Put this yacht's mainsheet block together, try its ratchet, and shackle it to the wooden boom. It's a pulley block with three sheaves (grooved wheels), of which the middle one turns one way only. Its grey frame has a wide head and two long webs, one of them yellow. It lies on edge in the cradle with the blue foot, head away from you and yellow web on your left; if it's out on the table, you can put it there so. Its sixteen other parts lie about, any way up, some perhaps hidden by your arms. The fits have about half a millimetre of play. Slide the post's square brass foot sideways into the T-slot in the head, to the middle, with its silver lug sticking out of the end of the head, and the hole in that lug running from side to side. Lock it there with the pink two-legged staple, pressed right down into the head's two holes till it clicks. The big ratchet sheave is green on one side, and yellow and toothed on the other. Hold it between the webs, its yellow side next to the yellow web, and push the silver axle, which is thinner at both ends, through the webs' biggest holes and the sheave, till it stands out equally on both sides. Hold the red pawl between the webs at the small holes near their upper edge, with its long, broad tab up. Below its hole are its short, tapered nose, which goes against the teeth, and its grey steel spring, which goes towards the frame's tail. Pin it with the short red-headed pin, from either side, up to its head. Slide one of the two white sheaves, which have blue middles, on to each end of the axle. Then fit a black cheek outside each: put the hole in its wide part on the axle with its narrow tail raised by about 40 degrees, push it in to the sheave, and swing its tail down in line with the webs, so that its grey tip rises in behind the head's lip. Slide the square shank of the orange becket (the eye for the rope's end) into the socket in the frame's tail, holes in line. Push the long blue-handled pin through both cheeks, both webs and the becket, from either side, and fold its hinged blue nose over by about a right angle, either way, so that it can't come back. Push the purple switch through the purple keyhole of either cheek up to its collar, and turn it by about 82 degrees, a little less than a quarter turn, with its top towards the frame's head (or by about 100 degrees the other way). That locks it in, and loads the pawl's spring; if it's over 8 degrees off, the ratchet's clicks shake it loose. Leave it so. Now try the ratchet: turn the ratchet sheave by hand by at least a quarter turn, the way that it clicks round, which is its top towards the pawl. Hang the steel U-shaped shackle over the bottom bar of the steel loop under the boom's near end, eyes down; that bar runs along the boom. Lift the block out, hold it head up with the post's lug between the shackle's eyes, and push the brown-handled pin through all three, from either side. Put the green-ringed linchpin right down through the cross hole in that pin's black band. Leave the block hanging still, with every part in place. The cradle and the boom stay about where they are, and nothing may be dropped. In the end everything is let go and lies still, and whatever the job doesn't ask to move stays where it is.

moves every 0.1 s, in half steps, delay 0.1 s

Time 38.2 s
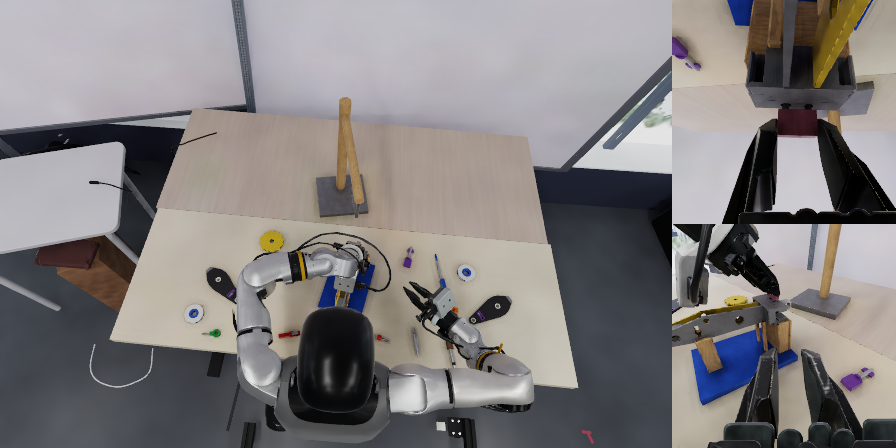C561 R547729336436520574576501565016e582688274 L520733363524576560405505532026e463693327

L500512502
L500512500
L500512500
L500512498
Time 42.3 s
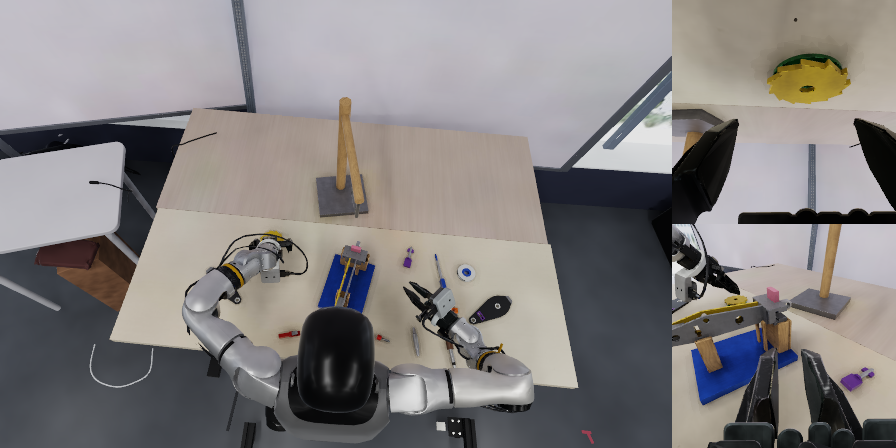C561 R547729336436520574576501565016e582688274 L462749376502576565400501501081e435697314

L486508505
L496504500
hold
hold
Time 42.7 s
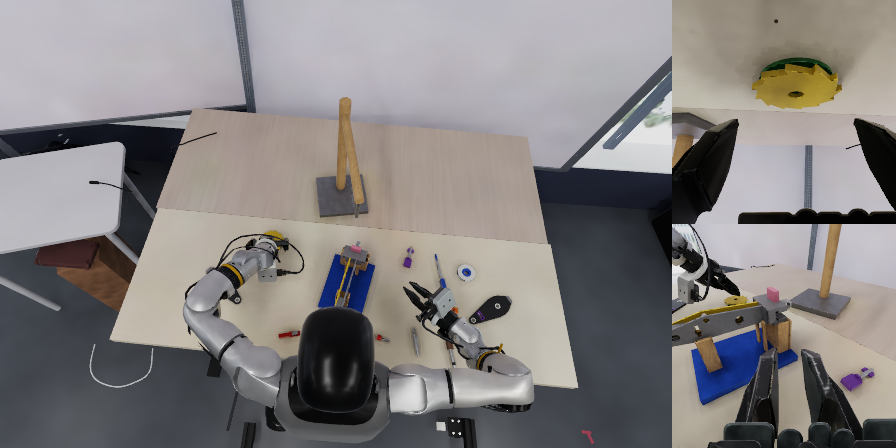C561 R547729336436520574576501565016e582688274 L460751378501576565400501500081e435698314

L496502498
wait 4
L499520510
L497540518
L496542522
L493534519
L495522514
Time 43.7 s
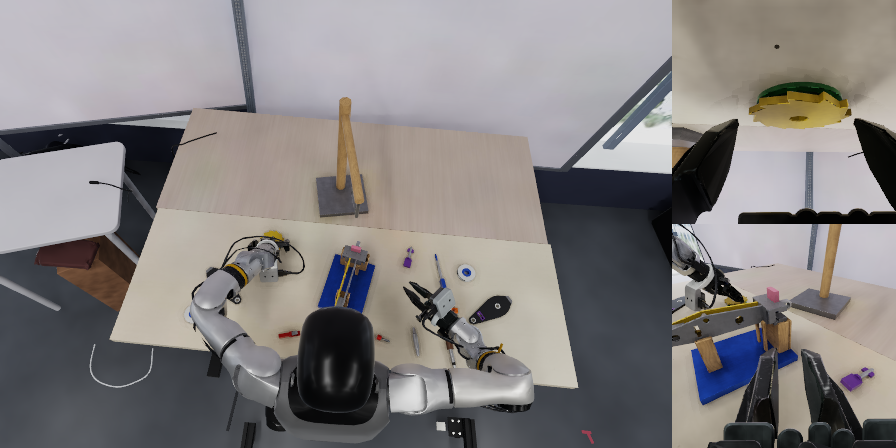C561 R547729336436520574576501565016e582688274 L460757380501576564400501500081e438701316

L495516512
L497508508
L498504502
L502500500500500502478
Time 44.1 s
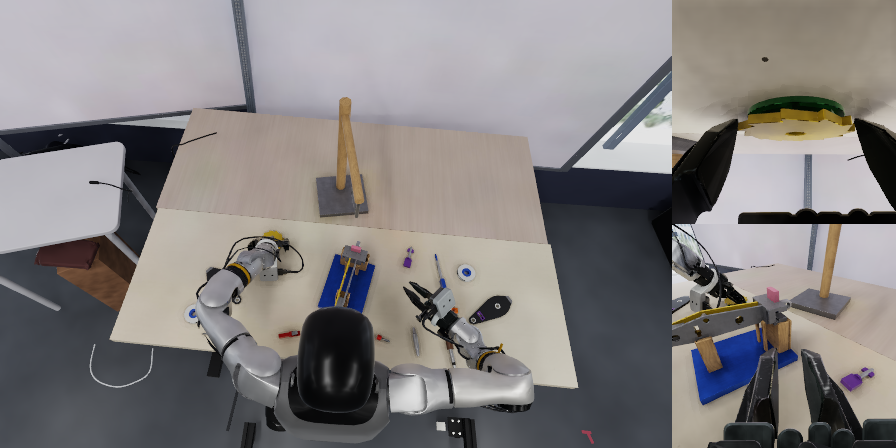C561 R547729336436520574576501565016e582688274 L459760382501576565400501500081e440703317

L504500500500502502478
L502500500500502500488
L504500500500502500489
L502502500500500500489
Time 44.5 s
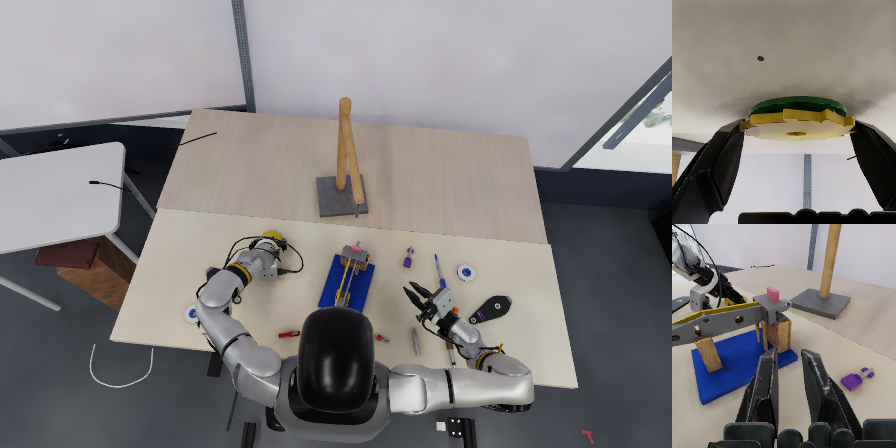C561 R547729336436520574576501565016e582688274 L459760382500576565400501500070e440703316

L502502500500500500489
L502488496
L503476490
L505452490
L506430498
